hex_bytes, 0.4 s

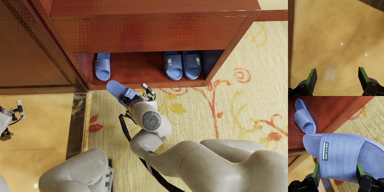R -84 862 345, -32 78 54, 73 56 -38, 72. L -607 777 193, -21 98 6, 43 15 -89, 87. Camera 1086, 0 92 40, 100 0 0

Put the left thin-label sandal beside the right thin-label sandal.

90B6849CA7D6935A2C9E9800800800800800800014
